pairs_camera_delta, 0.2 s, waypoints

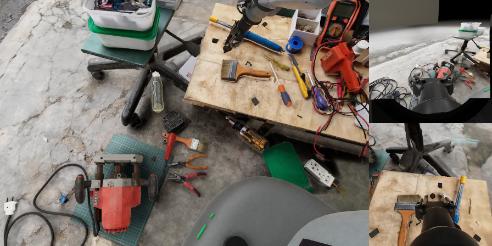R 173 -314 982, -34 31 89, 16 -91 38, 41. L -234 400 453, -47 -39 79, 82 -52 23, 97. Camera 961, 0 -39 -92

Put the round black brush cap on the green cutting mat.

R: rotation rx=-0.1 ry=-0.1 rz=-0.2 grip=+1
